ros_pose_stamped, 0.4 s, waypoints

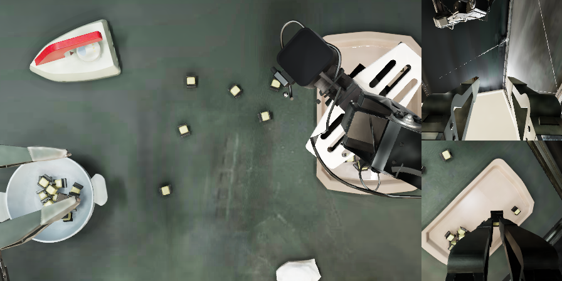R 260 -171 142, 39 -5 -92, 69 -64 33, 12. L 148 130 368, 19 -93 33, 98 21 0, 42. Camera 145 7 861, 7 0 -100, -1 -100 0
right_pose: {position: {x: 0.2597, y: -0.1715, z: 0.1420}, orientation: {x: 0.889, y: 0.411, z: 0.171, w: 0.109}}
right_gripper: {position: 0.0118}
left_pose: {position: {x: 0.1482, y: 0.1295, z: 0.3675}, orientation: {x: 0.367, y: 0.450, z: -0.512, w: 0.633}}
left_gripper: {position: 0.0418}

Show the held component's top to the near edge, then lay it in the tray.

right_pose: {position: {x: 0.2903, y: -0.2100, z: 0.1078}, orientation: {x: 0.802, y: 0.580, z: -0.029, w: 0.139}}
right_gripper: {position: 0.0000}
left_pose: {position: {x: 0.1485, y: 0.1295, z: 0.3676}, orientation: {x: 0.366, y: 0.451, z: -0.512, w: 0.633}}
left_gripper: {position: 0.0420}
